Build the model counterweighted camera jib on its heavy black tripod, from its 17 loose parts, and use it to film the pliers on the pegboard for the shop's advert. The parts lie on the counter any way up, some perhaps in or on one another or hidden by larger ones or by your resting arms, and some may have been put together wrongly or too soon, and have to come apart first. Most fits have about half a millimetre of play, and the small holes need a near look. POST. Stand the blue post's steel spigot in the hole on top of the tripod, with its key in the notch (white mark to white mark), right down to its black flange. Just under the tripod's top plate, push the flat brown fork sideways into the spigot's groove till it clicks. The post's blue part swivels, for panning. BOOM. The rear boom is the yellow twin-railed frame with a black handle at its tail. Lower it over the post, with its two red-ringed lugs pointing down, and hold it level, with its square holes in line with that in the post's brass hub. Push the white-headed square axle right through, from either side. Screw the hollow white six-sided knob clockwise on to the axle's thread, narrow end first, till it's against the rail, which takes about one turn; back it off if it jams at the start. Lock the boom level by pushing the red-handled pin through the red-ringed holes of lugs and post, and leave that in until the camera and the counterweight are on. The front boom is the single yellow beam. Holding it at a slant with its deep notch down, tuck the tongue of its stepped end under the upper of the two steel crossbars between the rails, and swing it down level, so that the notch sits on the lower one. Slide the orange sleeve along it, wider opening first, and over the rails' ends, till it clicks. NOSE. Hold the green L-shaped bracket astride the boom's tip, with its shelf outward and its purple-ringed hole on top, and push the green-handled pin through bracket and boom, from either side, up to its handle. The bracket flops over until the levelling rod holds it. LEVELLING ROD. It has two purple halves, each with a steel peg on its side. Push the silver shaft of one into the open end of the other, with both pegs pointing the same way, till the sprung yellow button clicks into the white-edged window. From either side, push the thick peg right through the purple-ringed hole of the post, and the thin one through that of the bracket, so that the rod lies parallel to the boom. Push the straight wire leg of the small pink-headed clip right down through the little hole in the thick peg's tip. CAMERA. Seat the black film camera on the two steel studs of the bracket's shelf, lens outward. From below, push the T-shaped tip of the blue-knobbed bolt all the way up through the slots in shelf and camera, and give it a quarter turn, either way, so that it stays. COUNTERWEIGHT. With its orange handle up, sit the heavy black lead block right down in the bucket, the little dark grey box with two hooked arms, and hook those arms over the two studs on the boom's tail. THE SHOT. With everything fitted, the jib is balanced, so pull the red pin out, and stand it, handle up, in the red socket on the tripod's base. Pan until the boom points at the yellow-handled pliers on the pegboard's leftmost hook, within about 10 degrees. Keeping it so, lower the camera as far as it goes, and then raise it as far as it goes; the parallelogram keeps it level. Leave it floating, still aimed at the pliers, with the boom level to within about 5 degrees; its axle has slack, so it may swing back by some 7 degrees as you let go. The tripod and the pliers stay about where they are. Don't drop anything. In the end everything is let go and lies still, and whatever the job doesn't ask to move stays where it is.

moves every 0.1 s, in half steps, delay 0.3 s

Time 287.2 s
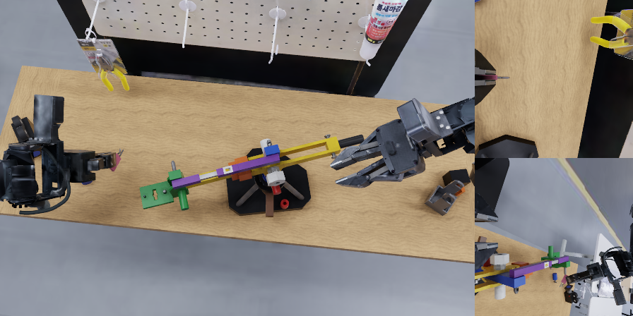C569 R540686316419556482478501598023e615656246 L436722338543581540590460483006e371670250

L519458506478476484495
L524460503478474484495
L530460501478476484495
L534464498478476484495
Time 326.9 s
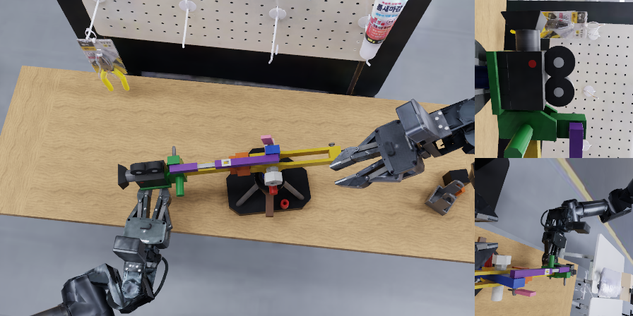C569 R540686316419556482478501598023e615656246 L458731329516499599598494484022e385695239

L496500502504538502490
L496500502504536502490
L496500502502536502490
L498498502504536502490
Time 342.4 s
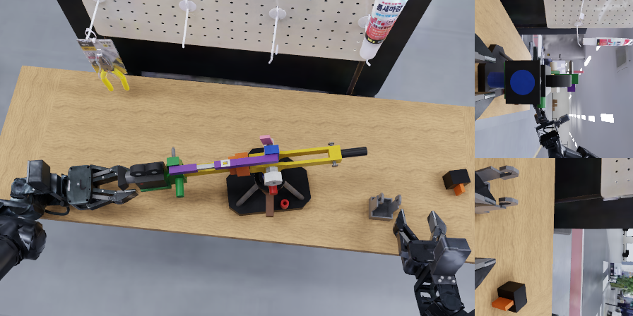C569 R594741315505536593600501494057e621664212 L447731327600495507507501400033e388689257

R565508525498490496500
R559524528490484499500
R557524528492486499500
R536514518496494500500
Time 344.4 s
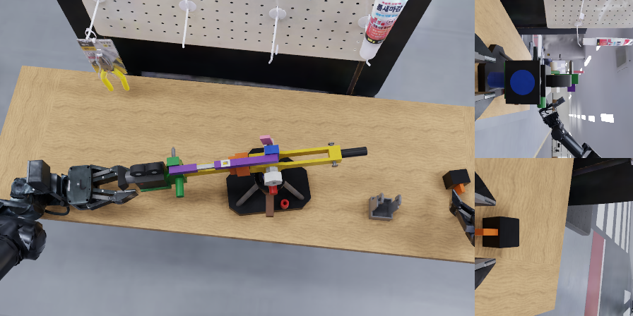C569 R624749328490549587599500512057e621665218 L447731327600495507507501400033e388689257

R496510523500500500493
R494522543498500500493
R494520543500498500495
R501512532
R503512524
R500510520
R501504510500502498460
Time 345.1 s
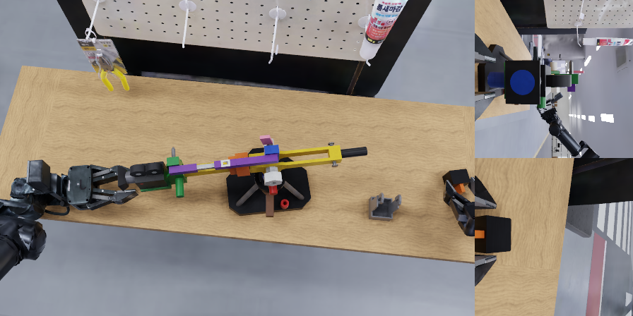C569 R623752335489549586599500512051e618670222 L447731327600495507507501400033e388689257

R502500504500502498460
R500498500500500500461
R500498500500498500461
R500498500500498500461
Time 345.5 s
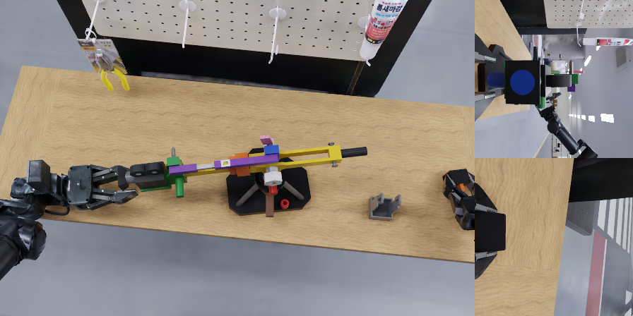C569 R623754338490549586599500511039e617673225 L447731327600495507507501400033e388689257

R500490502
R500480502
R500468502
R503458506
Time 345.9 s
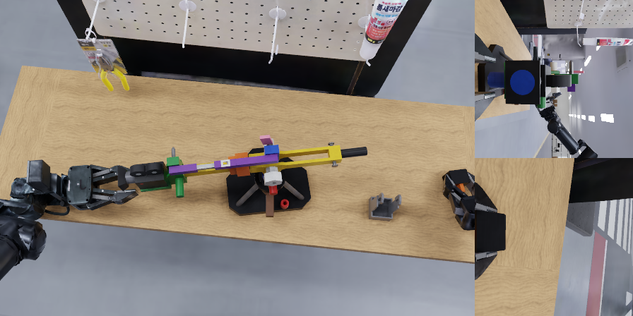C569 R623754338490550586599500512040e617673225 L447731327600495507507501400033e388689257

R501446506
R501438506
R501456508
R499478508
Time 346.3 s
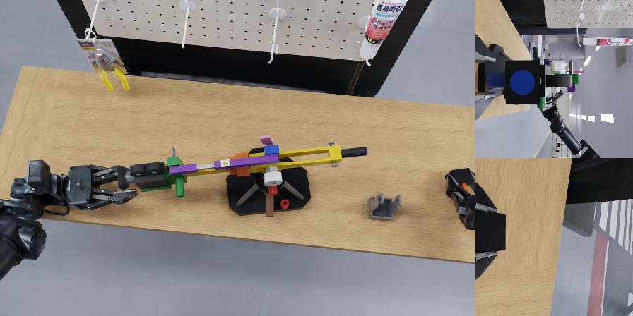C569 R623750337490551585599500512040e619669223 L447731327600495507507501400033e388689257

R498492504
R500492504
R500492504
R500492504
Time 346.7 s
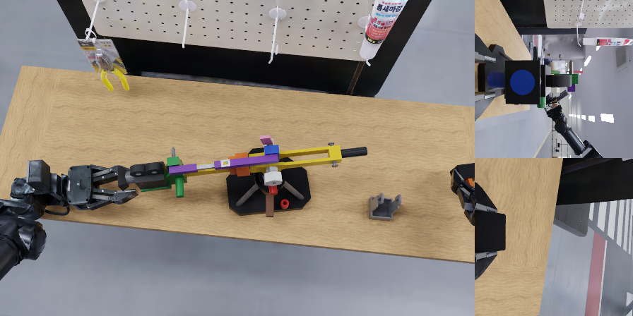C569 R623744337489550586599500512040e620665221 L447731327600495507507501400033e388689257

R500492504
R500492504
R500492504
R502492504
R502494504
R502496502
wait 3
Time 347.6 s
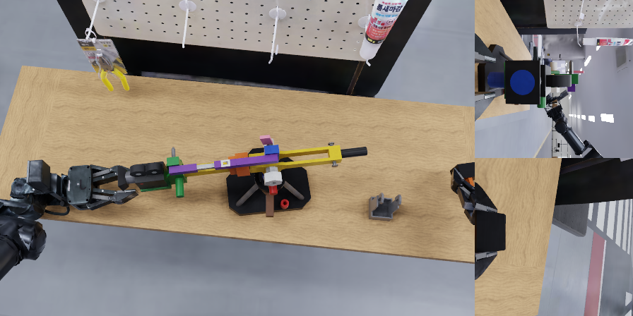C569 R623743338489550586599500512040e620665221 L447731327600495507507501400033e388689257

hold
R496498496497490488490
R491500493495478476490
R489502491493474475490
R489506487491474473490
R491504489493474473490
R489504489493474475490
R489504489491476473490
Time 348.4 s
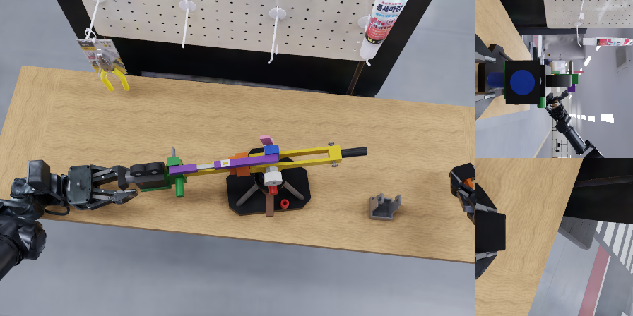C569 R621743336485555582595484528040e621664221 L447731327600495507507501400033e388689257

R491504489491476473490
R489502489493474475490
R489504487493474473490
R489504489491474473490
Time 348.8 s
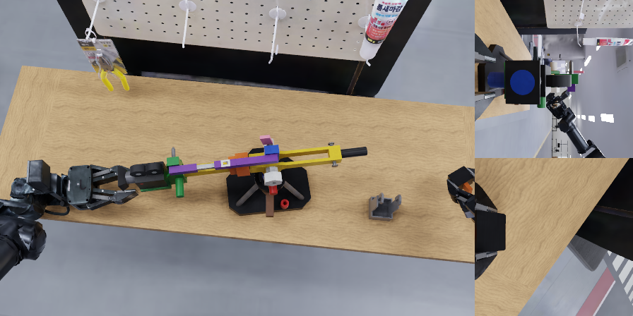C569 R619744334482563576582468547040e622661221 L447731327600495507507501400033e388689257

R487504489491474475490
R491502491493476473490
R491504489493476473490
R489504489493474475490
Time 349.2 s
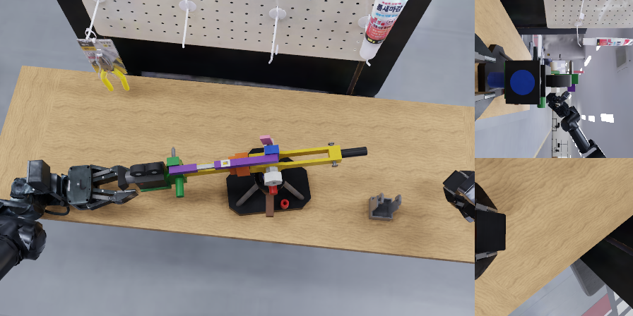C569 R617744332481571568563456564040e622660221 L447731327600495507507501400033e388689257

R489504487491474473490
R491504489491476473490
R489502491493474475490
R489504489493474473490
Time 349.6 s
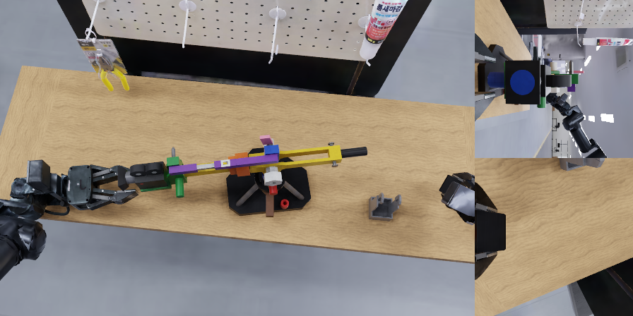C569 R615745329484578560540449576040e622659222 L447731327600495507507501400033e388689257

R487504489493474473490
R487504489493474475490
R489504489493474475490
R487504489493474473490
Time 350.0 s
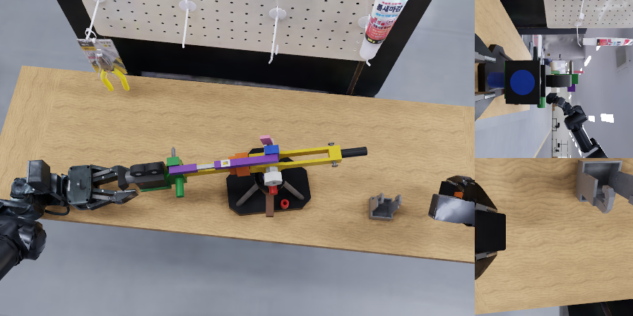C569 R614745327490584553513448585040e622658222 L447731327600495507507501400033e388689257

R487504491493474473490
R485504492493474475490
R487504491493474475490
R487504491493474475490
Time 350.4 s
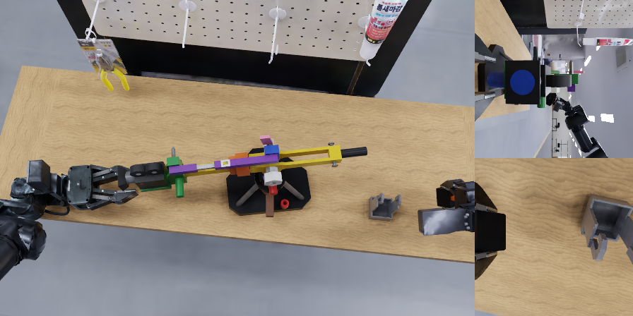C569 R612746325498588547485453587040e622658222 L447731327600495507507501400033e388689257

R487504491493474475490
R487504491493474473490
R485504492493474473490
R485504492493474475490
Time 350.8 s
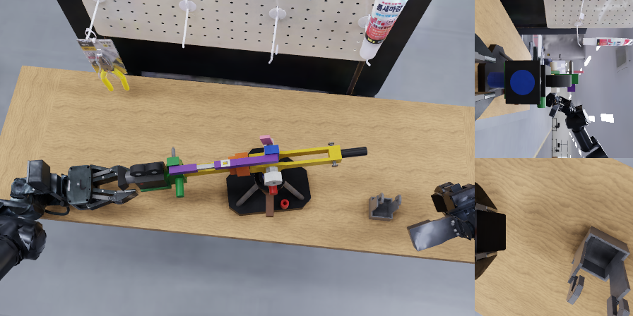C569 R611746323506590543463462585040e622658223 L447731327600495507507501400033e388689257

R487502491493474475490
R487502491493474475490
R485504492493474475490e496514504
R485504492493474473490e496516504
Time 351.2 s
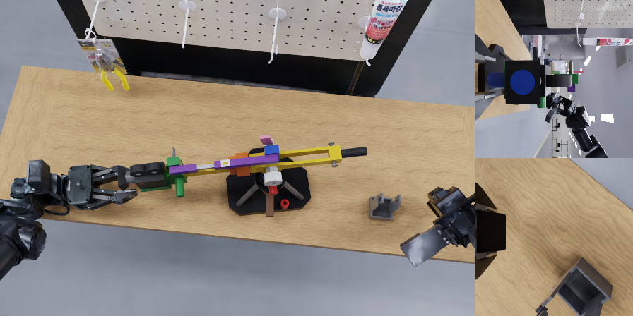C569 R609747320517590540438479576040e622659225 L447731327600495507507501400033e388689257

R485504492493474475490
R489502495497486486490
R494502499
hold
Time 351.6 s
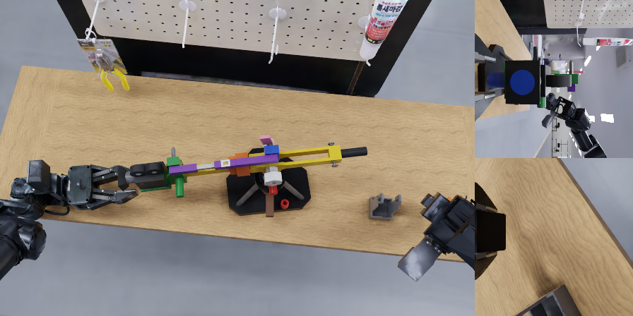C569 R607747318528588539422497562040e621660226 L447731327600495507507501400033e388689257

hold
hold
hold
hold
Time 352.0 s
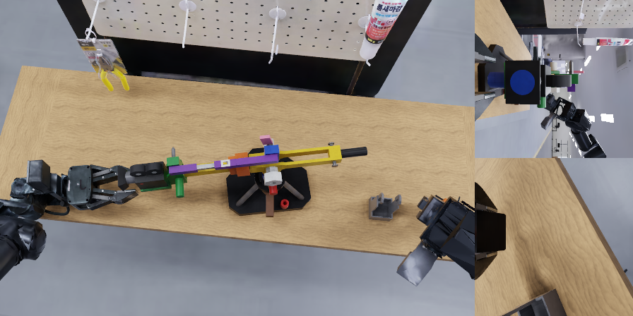C569 R606747318530587539420501559040e621661226 L447731327600495507507501400033e388689257

hold
hold
R500514500
R500524500
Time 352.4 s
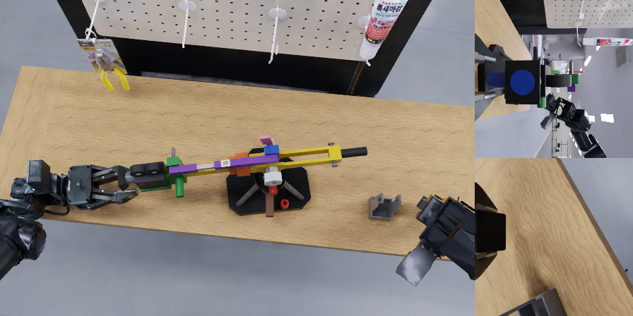C569 R606747318530587539420501559040e621661226 L447731327600495507507501400033e388689257

R502528498
R504522498
R504514498
R502514498
R502514500
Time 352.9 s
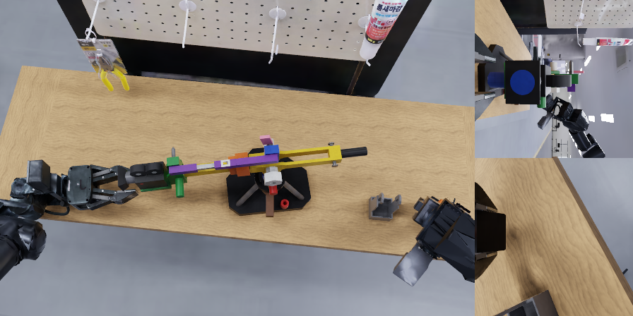C569 R606751318530587540419501559040e620662227 L447731327600495507507501400033e388689257

R502514498
R504514498
R502516500
R502510500
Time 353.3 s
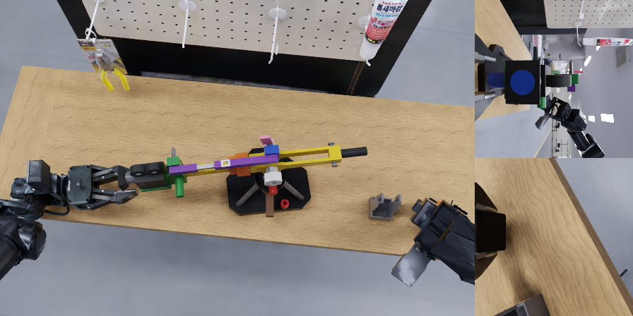C569 R606754318530587540419501559040e620664228 L447731327600495507507501400033e388689257

R502504498
R504502498
hold
hold
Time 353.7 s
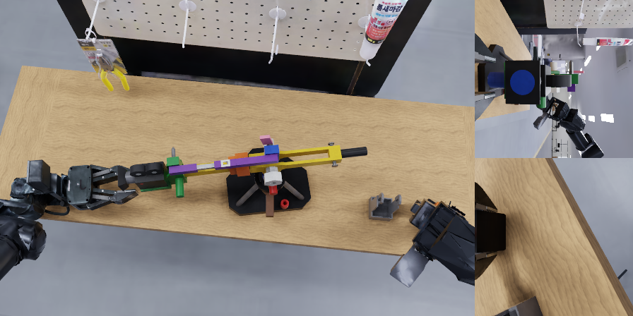C569 R606755318530587540419501559040e619664228 L447731327600495507507501400033e388689257

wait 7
R500500500500500500514
R500500500500500500511
R500500500500500500509
hold
hold
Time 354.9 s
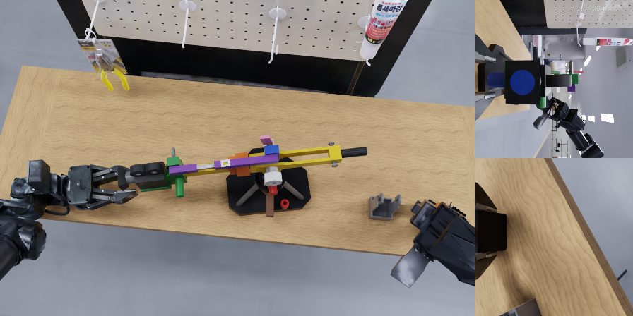C569 R606756318530587540420501559044e619664228 L447731327600495507507501400033e388689257

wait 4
R495490494
R491480491
R487466487
R484458484
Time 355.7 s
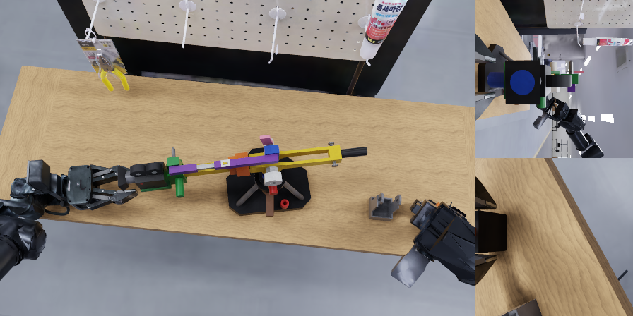C569 R606755318530587539420501559049e620664228 L447731327600495507507501400033e388689257

R489454491489500511495
R494454501478500518495
R510454517478500518488
R510466519476500519490
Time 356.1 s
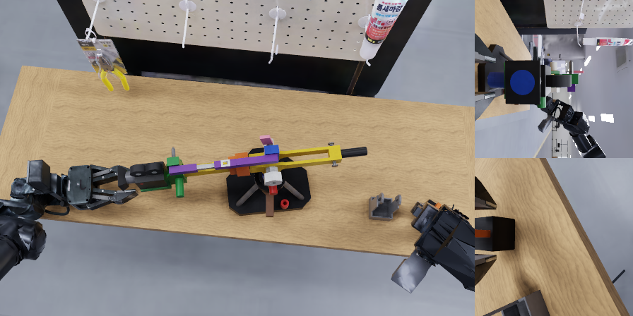C569 R603749314528589537420501559049e621661226 L447731327600495507507501400033e388689257

R514472521474500519487
R514474521476500519491
R516476520476502519487
R514476519474502519491
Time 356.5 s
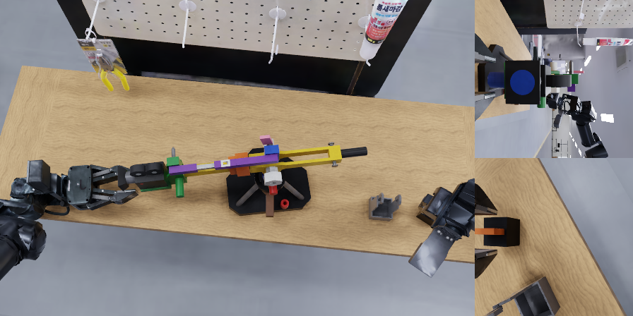C569 R603742315514597518419500559036e620659231 L447731327600495507507501400033e388689257

R513486513485502510495
R511498507
hold
hold
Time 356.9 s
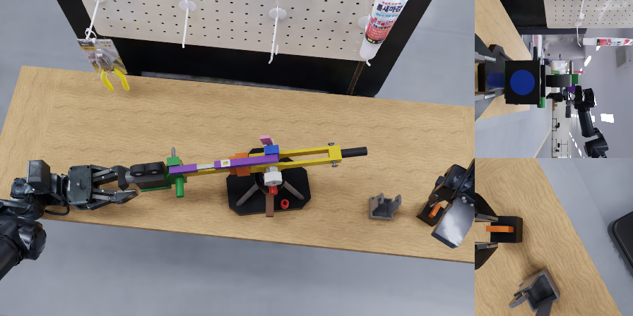C569 R604738317500600501419500558023e616660243 L447731327600495507507501400033e388689257

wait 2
R500524496502500500500
R502546496
R501548492
R502540496
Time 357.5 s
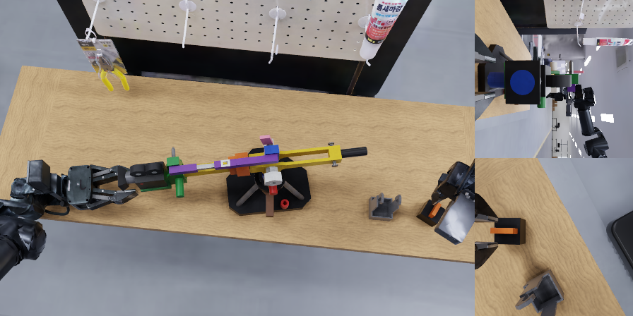C569 R605738318500600501419500559022e615660244 L447731327600495507507501400033e388689257

R502530498
R500526496
R500514498500502498477
R500506498500502498477
